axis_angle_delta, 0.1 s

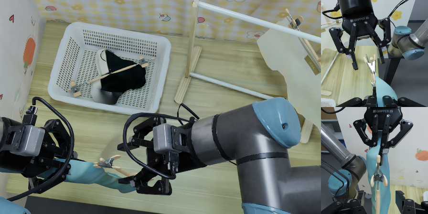R 230 121 512, -20 76 -62, 98 19 -7, 58. L 214 200 531, -4 -64 -77, -100 5 2, 6. Camera 124 40 1255, 29 4 -96, 12 -99 0

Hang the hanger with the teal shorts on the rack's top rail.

right position: -0.8 2.0 -1.7; rotation: 0.49 0.67 0.56 0.3; gripper: 5.8
left gripper: 0.0
